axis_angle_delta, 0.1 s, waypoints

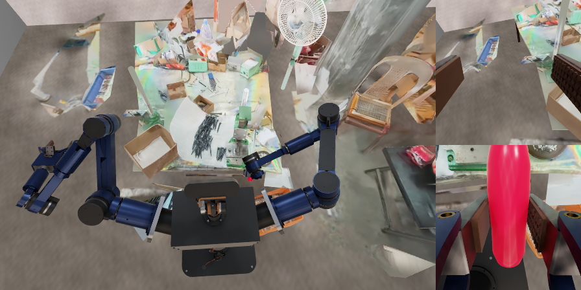R 259 -217 210, 36 -6 -93, -19 -98 0, 29. L 334 687 555, 90 10 -42, 2 -98 -19, 74. Camera -186 -16 1457, 46 -1 -89, -5 -100 -1

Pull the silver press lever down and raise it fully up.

right position: -0.3 0.0 2.0; rotation: 0.33 0.94 -0.05 1.3; gripper: 2.3
left position: 0.5 -0.9 0.2; rotation: -0.45 -0.88 -0.14 5.3
